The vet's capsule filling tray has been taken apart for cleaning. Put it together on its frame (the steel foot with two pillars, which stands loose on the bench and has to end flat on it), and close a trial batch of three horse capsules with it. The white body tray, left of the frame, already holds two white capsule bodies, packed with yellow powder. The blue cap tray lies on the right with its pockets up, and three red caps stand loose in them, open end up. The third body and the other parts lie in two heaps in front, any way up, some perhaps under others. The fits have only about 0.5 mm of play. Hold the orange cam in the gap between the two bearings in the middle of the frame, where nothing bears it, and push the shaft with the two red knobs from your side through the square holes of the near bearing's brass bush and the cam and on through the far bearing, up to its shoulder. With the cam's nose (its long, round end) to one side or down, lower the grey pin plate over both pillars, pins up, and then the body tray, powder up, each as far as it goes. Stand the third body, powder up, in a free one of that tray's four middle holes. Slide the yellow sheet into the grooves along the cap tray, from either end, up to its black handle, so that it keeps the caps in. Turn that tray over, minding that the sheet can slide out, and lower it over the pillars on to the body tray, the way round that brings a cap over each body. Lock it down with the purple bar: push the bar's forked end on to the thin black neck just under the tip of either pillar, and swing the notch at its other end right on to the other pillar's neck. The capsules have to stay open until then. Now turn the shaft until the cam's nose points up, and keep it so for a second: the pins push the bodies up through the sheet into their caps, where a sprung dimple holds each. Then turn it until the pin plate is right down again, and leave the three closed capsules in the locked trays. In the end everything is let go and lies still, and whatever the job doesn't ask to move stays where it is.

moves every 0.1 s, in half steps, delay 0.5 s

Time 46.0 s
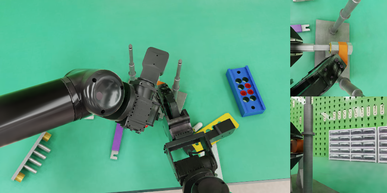C562 R514685354467499594500600501024e585652245 L502689337504593537594509467016e435604278

R500500502 L502494502499500486490
L504494506499500486490
L503494508499500488490
L505494512497500490490
L507494514499498490490
L507494514500498494490
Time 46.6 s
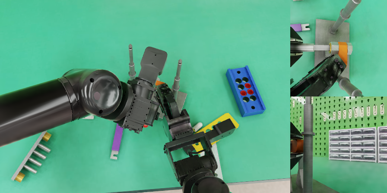C562 R514685354467499594500600501024e585652245 L502689337510593535594503467016e433604277

L500500500500500500490
hold
hold
hold
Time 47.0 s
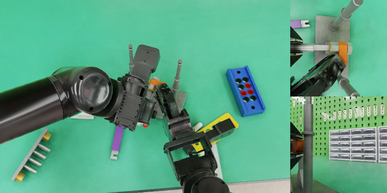C562 R514685354467499594500600501024e585652245 L502689337515593533594497466016e432604277

hold
L500496502502500504490
R502500500500502500490 L500494502503498510490
L502494506504498506490
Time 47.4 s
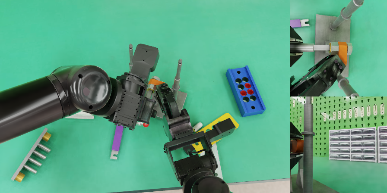C562 R514685354467499594500600501024e585652245 L502689337515593532594496466016e432604277

L503496510
L505496512
L507496516
R500500500 L500500500500500500490
R500500500 L500500500
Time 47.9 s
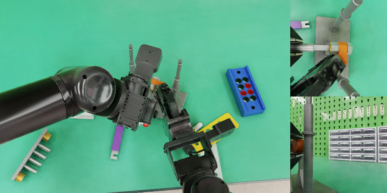C562 R514685354467499595500600501024e585652245 L502689337511593534594501467016e433604277

hold
hold
hold
L500496500494500502490
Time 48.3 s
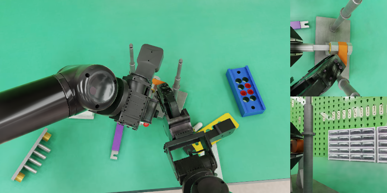C562 R514685354468499595500600501024e584652245 L503689338511594534594501467016e434604278

L498494498490500503490
L498492500488500505490
L500492500488500505490
L500490500488500503490
L498490498488502503490
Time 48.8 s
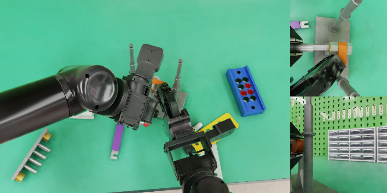C562 R514685354468499595500600501024e584652245 L503689338510594532594501467016e435603278

L498494500492500503490
hold
hold
hold
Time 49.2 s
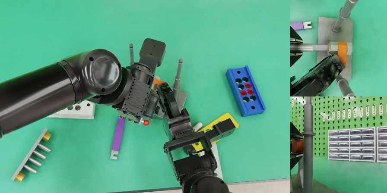C562 R514685354468499595500600501024e584652245 L503687337508597524594501467016e439601280

hold
hold
hold
L500500500500502498490
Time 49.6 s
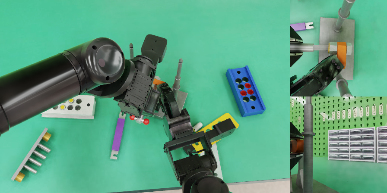C562 R514685354468499595500600501024e584652245 L503687338506598521594501467016e442600281

R500502502 L500502500
L502500506
L505500510
L505500514
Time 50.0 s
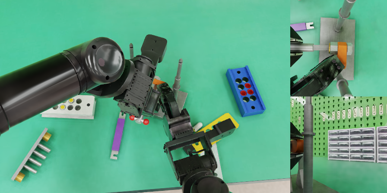C562 R514685354468499595500600501024e584652245 L502686337506598521594501467016e442600281

L503500508
Re505496508
Re505496508
hold
